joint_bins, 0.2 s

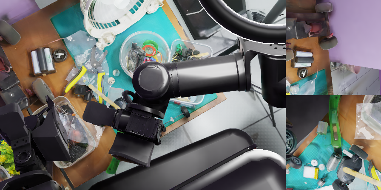R joints -38 -16 75 -86 -130 66 -86, 256 1 116, -6 -7 -100, 66 -75 1, 39. L joints 14 13 -2 -123 11 55 -3, 465 213 180, 80 -16 -59, -19 -98 0, 105. Camera 168 58 1246, 16 -9 -98, -51 -86 0

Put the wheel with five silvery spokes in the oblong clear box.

95 109 154 105 85 100 121 0 128 128 128 128 128 128 128 255
